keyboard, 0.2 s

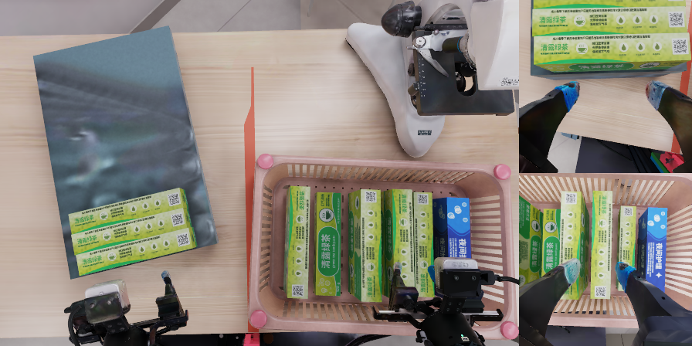R 239 570 -72, 1 82 58, 100 0 -1, 46. L -191 598 -94, -13 75 65, 98 -1 20, 80. Camera 714, 0 99 13, 100 0 0

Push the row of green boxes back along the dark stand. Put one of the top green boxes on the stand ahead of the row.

R> d2 f2 k1 e1 x1 L> a3 f5 k1 q1 x1
